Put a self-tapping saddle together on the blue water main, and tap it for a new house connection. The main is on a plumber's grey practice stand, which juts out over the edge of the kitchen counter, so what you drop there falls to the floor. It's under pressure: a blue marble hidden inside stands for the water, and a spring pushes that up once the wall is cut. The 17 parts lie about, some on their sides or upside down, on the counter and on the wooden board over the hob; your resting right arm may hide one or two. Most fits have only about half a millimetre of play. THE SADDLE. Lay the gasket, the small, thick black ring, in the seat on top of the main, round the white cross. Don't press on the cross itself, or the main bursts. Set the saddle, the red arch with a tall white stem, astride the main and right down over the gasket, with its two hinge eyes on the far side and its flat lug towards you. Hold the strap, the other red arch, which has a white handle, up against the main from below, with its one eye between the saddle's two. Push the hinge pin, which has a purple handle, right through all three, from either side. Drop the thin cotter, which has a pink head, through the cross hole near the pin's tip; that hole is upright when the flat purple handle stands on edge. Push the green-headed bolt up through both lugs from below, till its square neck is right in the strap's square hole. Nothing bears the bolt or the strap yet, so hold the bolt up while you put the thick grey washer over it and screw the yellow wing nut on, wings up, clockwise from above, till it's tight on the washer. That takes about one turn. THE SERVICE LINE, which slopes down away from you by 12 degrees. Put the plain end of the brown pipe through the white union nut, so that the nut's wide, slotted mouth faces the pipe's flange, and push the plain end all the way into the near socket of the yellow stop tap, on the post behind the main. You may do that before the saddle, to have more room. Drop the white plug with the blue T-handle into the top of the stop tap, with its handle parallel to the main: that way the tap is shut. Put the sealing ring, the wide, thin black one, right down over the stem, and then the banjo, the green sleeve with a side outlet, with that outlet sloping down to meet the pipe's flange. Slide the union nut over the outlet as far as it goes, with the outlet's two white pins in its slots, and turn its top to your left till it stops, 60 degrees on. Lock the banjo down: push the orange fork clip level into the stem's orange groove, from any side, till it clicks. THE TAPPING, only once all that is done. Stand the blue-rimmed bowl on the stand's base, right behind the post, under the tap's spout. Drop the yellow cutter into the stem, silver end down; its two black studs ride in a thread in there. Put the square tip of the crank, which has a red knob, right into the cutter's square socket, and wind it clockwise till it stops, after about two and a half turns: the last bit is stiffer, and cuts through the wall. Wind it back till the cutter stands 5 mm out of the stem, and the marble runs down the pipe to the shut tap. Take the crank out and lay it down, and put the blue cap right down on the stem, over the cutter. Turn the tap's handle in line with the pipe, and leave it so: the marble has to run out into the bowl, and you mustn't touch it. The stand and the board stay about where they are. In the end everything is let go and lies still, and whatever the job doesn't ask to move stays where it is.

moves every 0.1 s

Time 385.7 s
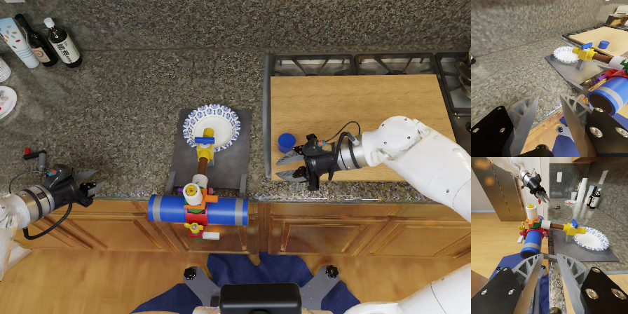C561 R515710357414550505506500600023e601638286 L395721364542560568584503445038e398637250

L472511511501491499500
L466514512501489499500
L479508507501494499500
L479508507501494499500
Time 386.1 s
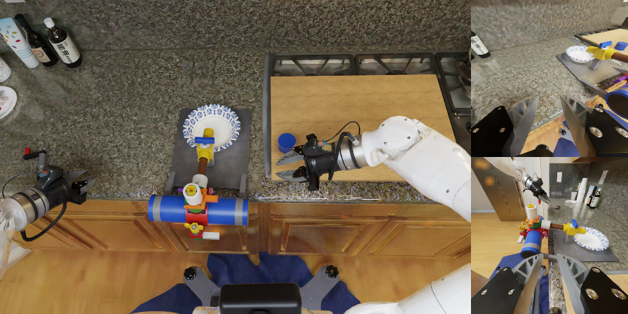C561 R515710357414550505506500600023e601638286 L385725368535559573589502455038e394641252

L472509511501491499500
L466513512501489499500
L478508507501493499500e492513499
L479508507501493499500e492514499
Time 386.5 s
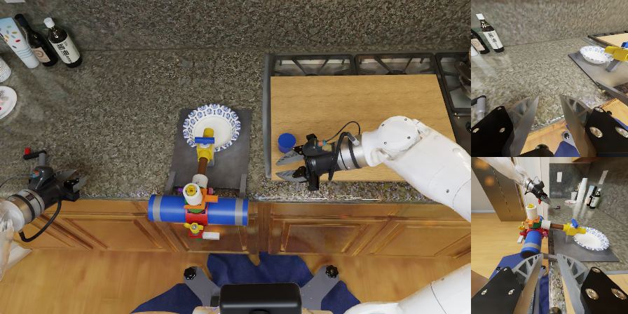C561 R515710357414550505506500600023e601638286 L375729371527557577594501466038e391645253

L472509511502491499500
L467512513502490499500
L479506508501494499500
L479505508501493499500
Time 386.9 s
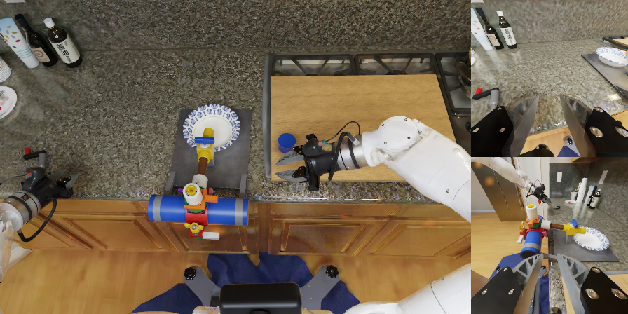C561 R515710357414550505506500600023e601638286 L364733375519556581597500477038e388651254

L472508512502491499500
L468513513501490498500
L479505508501494499500
L478504509502493500500
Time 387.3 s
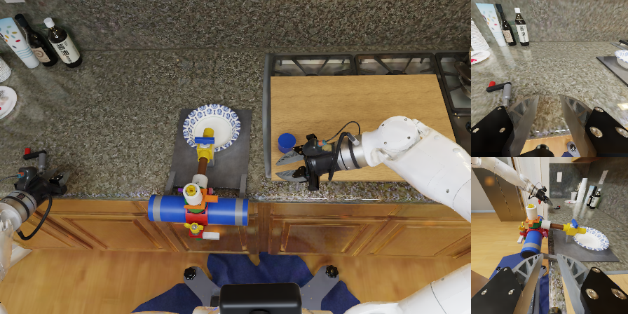C561 R515710357414550505506500600023e601638286 L354738378511554583599499488038e386657256

L472508512502491499500
L468513512501490498500
L478504509501494500500
L478503509502493500500
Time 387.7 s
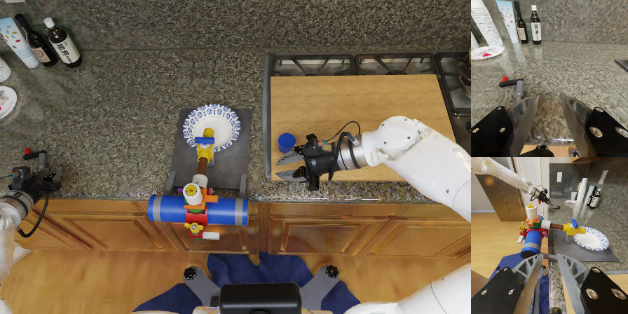C561 R515710357414550505506500600023e601638286 L344742382502553585600498499038e383665258

L471507512502491499500
L470512511501490498500e494536501
L478502510502493499500
L482497510503495499500
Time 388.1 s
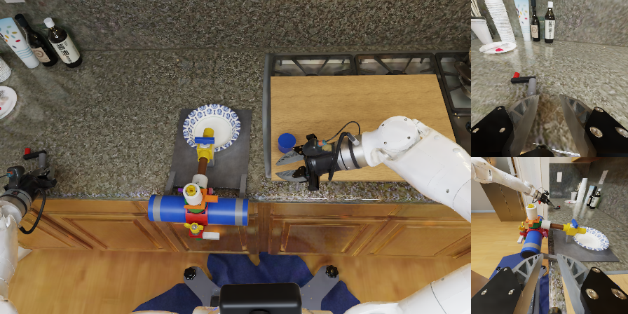C561 R515710357414550505506500600023e601638286 L335747385494553585599496510038e382676258

L481499508502495500500
L482501507502494499500
L486499507502495499500
L489498506502496499500
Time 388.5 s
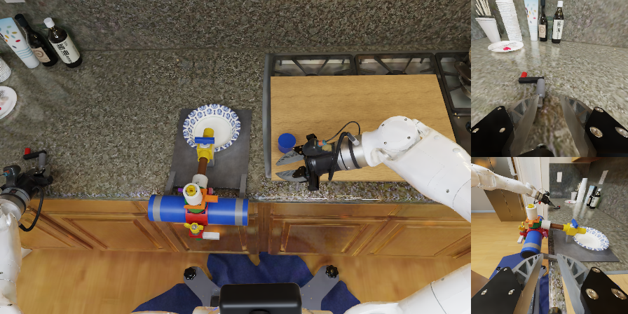C561 R515710357414550505506500600023e601638286 L329749387489552585599495516038e381686258

L490497505502497499500
L491498504502497500500
L492498503501497500500
L492499503
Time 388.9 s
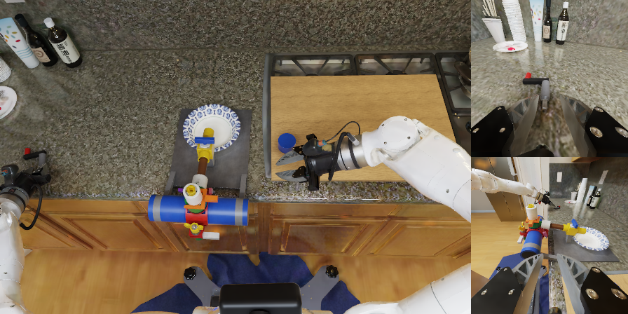C561 R515710357414550505506500600023e601638286 L326750388486551585598495519038e382690259

L492499504501498499500
L494498502
L497498500
hold
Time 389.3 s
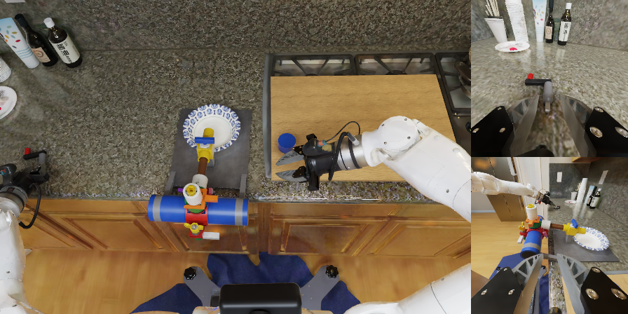C561 R515710357414550505506500600023e601638286 L325750389485551585598494521038e382694261

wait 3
L498505507
L496511513
L498511512
L496506509
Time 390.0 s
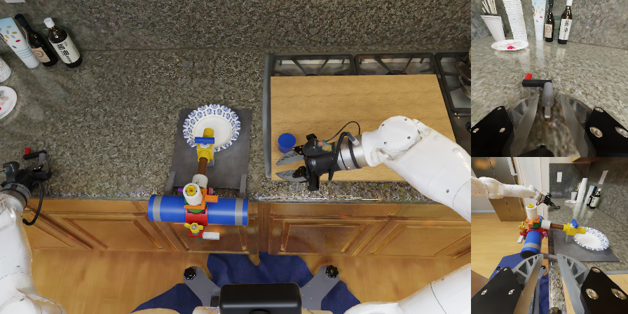C561 R515710357414550505506500600023e601638286 L323753393485550585598494520038e384700266

L496506508
L498508508
L497506506
L498503503
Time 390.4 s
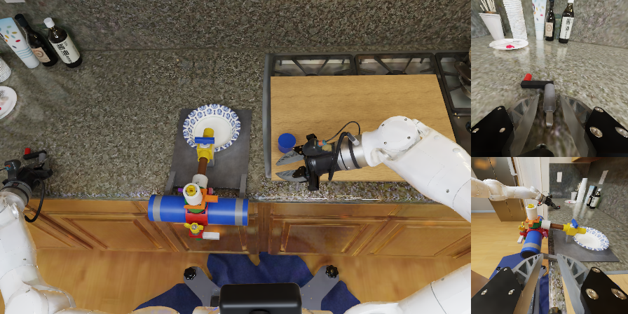C561 R515710357414550505506500600023e601638286 L322755396485550585598494521038e386703271

L499503504
L499504506
L500504507501500500500
L499503505
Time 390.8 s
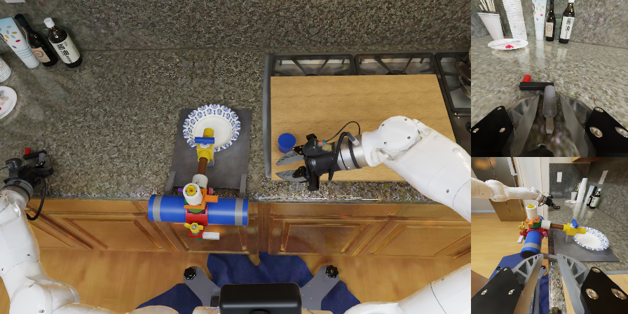C561 R515710357414550505506500600023e601638286 L322756398485550585598494521038e387704274

L499502502
hold
hold
hold
hold
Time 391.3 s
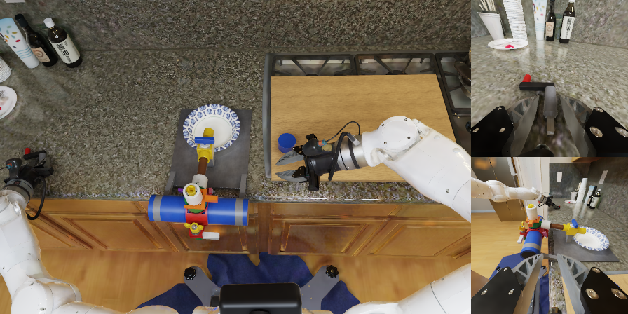C561 R515710357414550505506500600023e601638286 L322756398485550585598494521038e388704275

L501501501500500501462
L501501501500500500462
L501500500500500500476
L500500500500500500479
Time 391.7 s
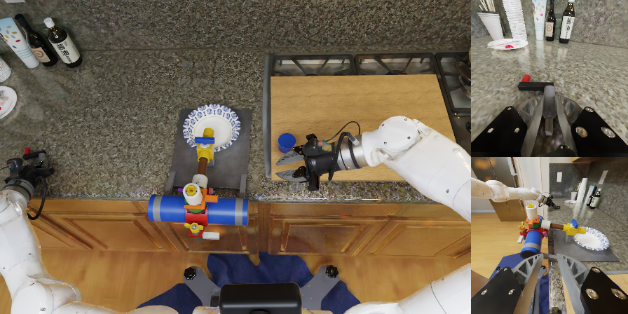C561 R515710357414550505506500600023e601638286 L322757398485550585598494521021e387704274

L500500500500500500479
L500500500500500500479
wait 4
L500487500
L501473500
L511470497501504500490
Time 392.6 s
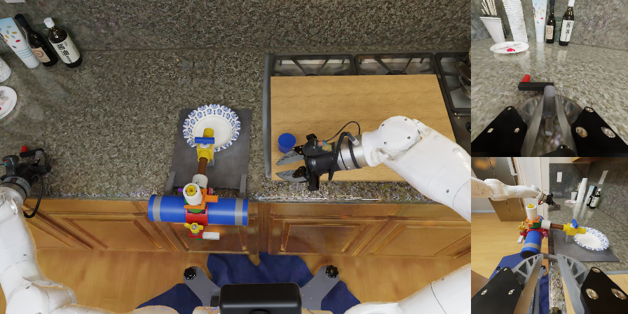C561 R515710357414550505506500600023e601638286 L323750398485550586598494520021e386701272

L523478494500508500490
L532492491499510500490
L536497490500512500490
L537502489500512501490
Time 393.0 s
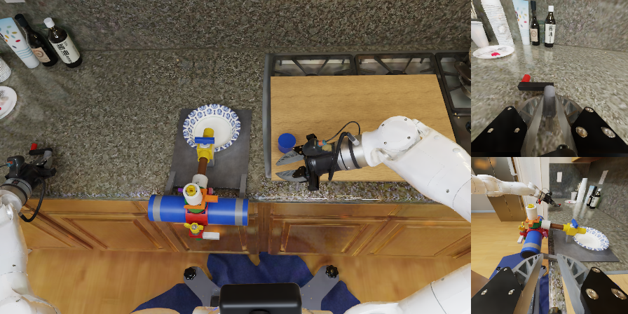C561 R515710357414550505506500600023e601638286 L335747394498550587600494506021e383695263

L535501489500511501490
L537502489499512500490e496483487
L536503489499512500490e497481491
L535499490500511500490
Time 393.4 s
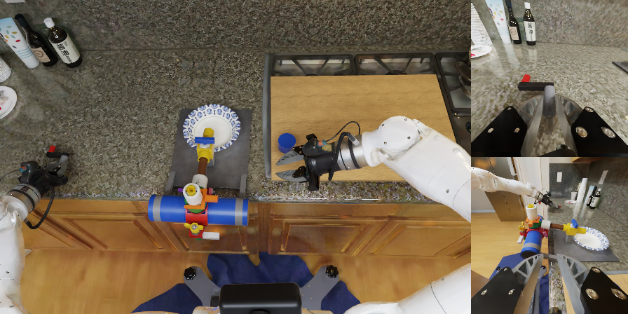C561 R515710357414550505506500600023e601638286 L349746390512549586599494490021e381687259

L535500488500511501490
L536507486499512500490
L535509485498512500490
L535505487499511500490e502478504
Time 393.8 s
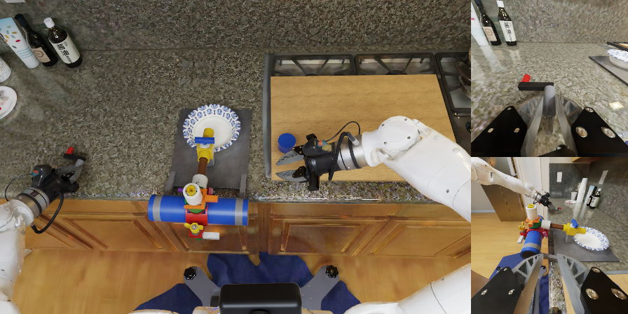C561 R515710357414550505506500600023e601638286 L363747386525549583596494474021e382676259

L534502488499511500490e503479503
L535505486498511500490
L535503487499511500490
L535501488500511500490
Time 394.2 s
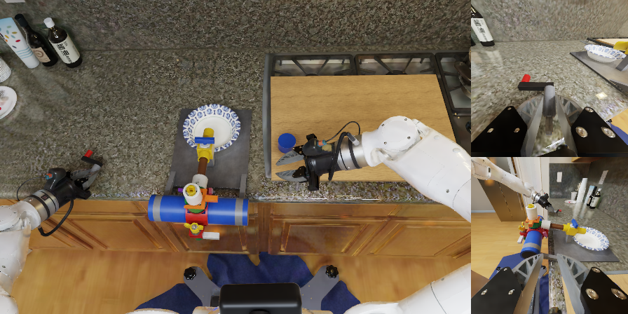C561 R515710357414550505506500600023e601638286 L378747381538550578591494459021e382670260

L532504489500510500490
L526505490500509500490
L522505492500507500490
L513503496500504500490
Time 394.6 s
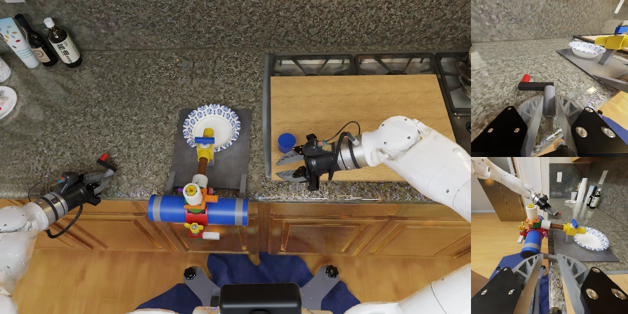C561 R515710357414550505506500600023e601638286 L387749377547550573586494449021e382669260

L507507498
L502510500
L501510500
L500507501
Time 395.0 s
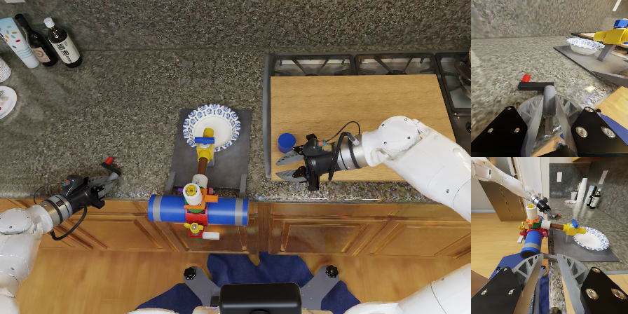C561 R515710357414550505506500600023e601638286 L389753376548550572585494448021e382672260

L500504502e498511498
L499505502e498511498
L498504502
L498506501
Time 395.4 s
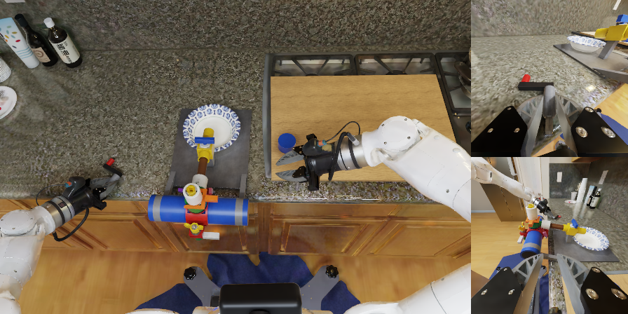C561 R515710357414550505506500600023e601638286 L389756377548550572585494448021e382675259

L499503501
hold
hold
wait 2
L499500501500500500514
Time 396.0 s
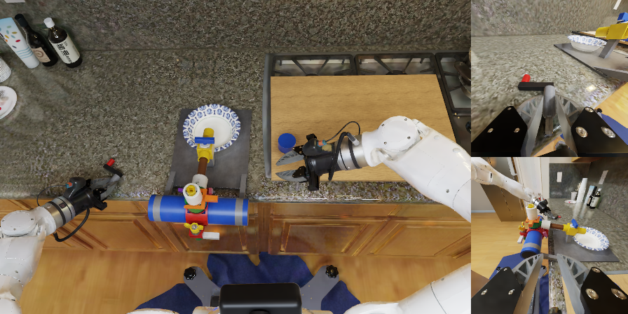C561 R515710357414550505506500600023e601638286 L389757377547550572585494448022e381676259

L499500501500501500512
L500500500500501500510
hold
hold
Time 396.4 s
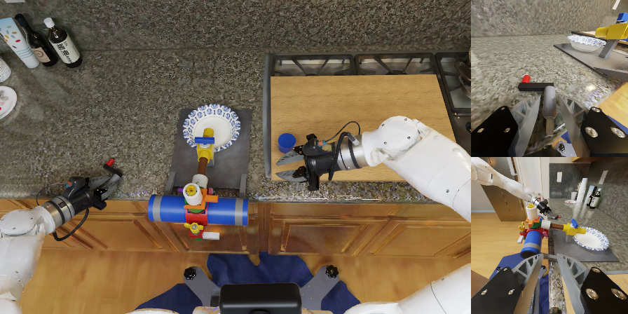C561 R515710357414550505506500600023e601638286 L389756377548550572585494447032e381677259

hold
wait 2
L500495500
L500489500
L500477500
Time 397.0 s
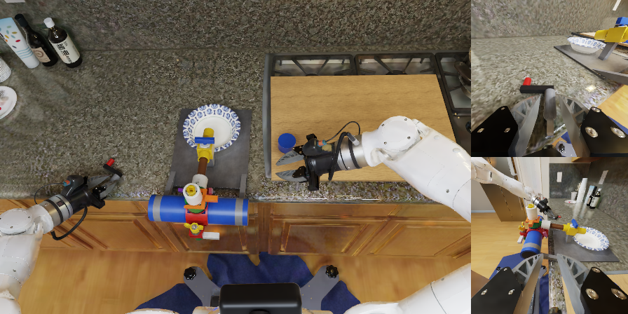C561 R515710357414550505506500600023e601638286 L389753377548550572585494448032e382674259

L501469499
L501480499
L502496498
L502502498
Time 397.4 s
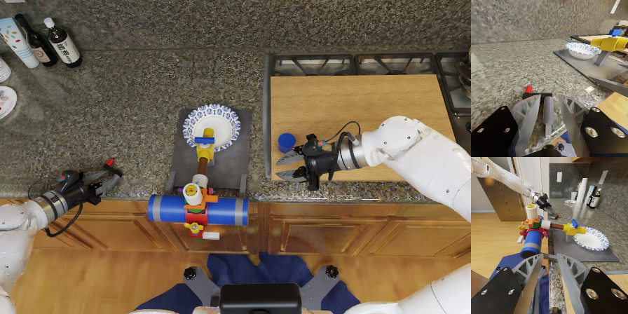C561 R515710357414550505506500600023e601638286 L389747377548550572585494448032e383667260

hold
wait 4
L500500500495499505506
L500499499489499511506
L503497500487499513500
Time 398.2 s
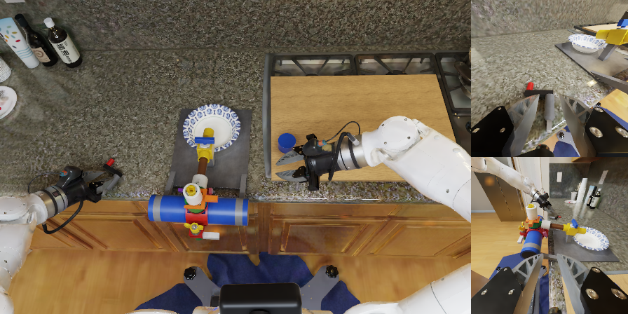C561 R515710357414550505506500600023e601638286 L388747376541562567586497450038e385660261

L505497500488499513500
L505499499488500513500
L504498500487500513500
L503498501487500513500
